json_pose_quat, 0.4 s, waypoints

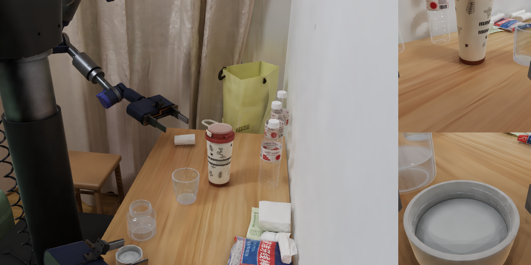R 318 -290 34, 58 77 -27, 80 -60 1, 84. L 308 243 118, 79 -59 -14, -60 -80 1, 90. Camera 581 -943 680, -14 89 -44, 99 16 0
{"right": {"position": [0.318, -0.290, 0.034], "rotation": [0.268, -0.711, -0.360, -0.542], "gripper": 0.084}, "left": {"position": [0.308, 0.243, 0.118], "rotation": [0.209, 0.718, -0.236, 0.620], "gripper": 0.090}}

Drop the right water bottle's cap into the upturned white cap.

{"right": {"position": [0.313, -0.301, 0.067], "rotation": [0.268, -0.724, -0.353, -0.529]}, "left": {"position": [0.307, 0.242, 0.117], "rotation": [0.212, 0.719, -0.234, 0.619]}}
